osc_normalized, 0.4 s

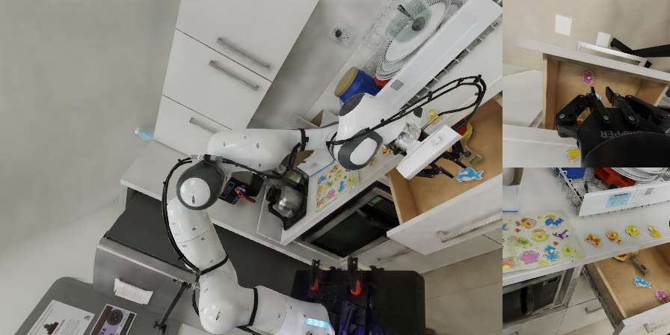R 448 -408 -15, -2 2 -100, -46 89 2, 32. Camera -26 -774 567, 49 86 -16, 31 -34 -89

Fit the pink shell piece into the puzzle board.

[-0.008, -0.017, -0.261, -0.013, 0.016, 0.047, 0.27]
